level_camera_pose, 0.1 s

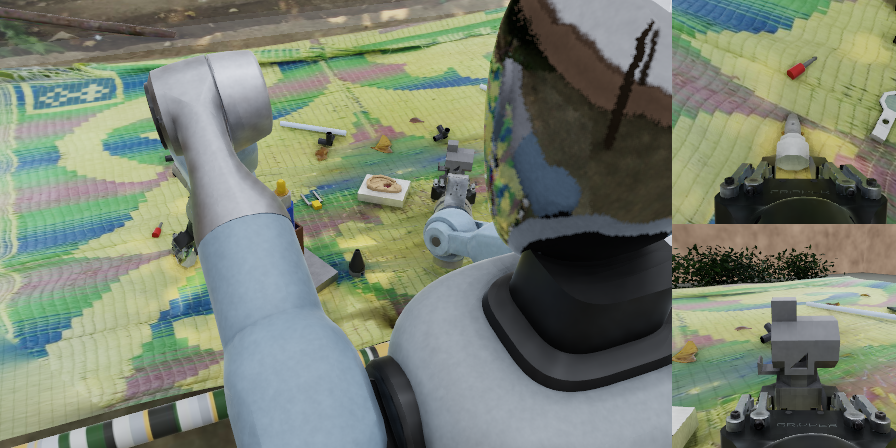R 264 865 1140, 19 28 94, 98 1 -20, 43. L -289 858 879, -37 87 31, 70 5 71, 34. Camera 883, 0 66 75, 100 0 0
R566716535519528594598501480043 L428715470463587531570505571034

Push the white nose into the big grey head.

R566714534517529594598502481000 L429710469464588531570504571000
